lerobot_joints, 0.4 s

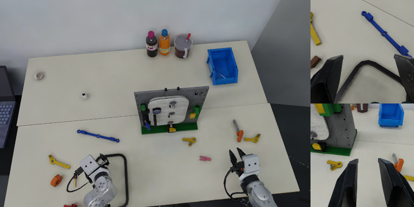R joints 22 -53 -42 -40 71 43 0, 272 -263 179, 93 15 -33, 16 -99 -1, 24. L joints -22 15 29 -34 -83 77 85, 299 264 104, 70 41 -59, 56 -82 9, 63. Camera 79 22 1017, 44 -2 -90, -8 -100 -2
{"right_j1.pos": 22.3, "right_j2.pos": -53.3, "right_j3.pos": -42.1, "right_j4.pos": -40.4, "right_j5.pos": 71.5, "right_j6.pos": 42.5, "right_j7.pos": 0.1, "right_grip.pos": 29, "left_j1.pos": -21.7, "left_j2.pos": 14.6, "left_j3.pos": 29.2, "left_j4.pos": -34.2, "left_j5.pos": -83.3, "left_j6.pos": 77.4, "left_j7.pos": 84.7, "left_grip.pos": 76}

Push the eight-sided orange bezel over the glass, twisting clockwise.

{"right_j1.pos": 22.3, "right_j2.pos": -53.3, "right_j3.pos": -42.1, "right_j4.pos": -40.4, "right_j5.pos": 71.5, "right_j6.pos": 42.5, "right_j7.pos": 0.1, "right_grip.pos": 30, "left_j1.pos": -17.3, "left_j2.pos": 23.1, "left_j3.pos": 36.0, "left_j4.pos": -25.8, "left_j5.pos": -85.0, "left_j6.pos": 72.8, "left_j7.pos": 80.6, "left_grip.pos": 77}
